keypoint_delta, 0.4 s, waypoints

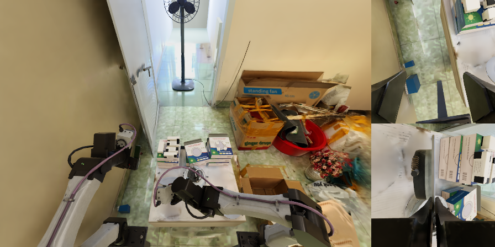R -42 687 272, -60 61 51, -2 -66 75, 3. L -258 600 350, 15 71 69, 97 3 -25, 86. Camera 837, 0 72 69, 100 0 0

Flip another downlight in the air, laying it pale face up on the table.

R471563524469421536466416512 L499500494509510479503514492
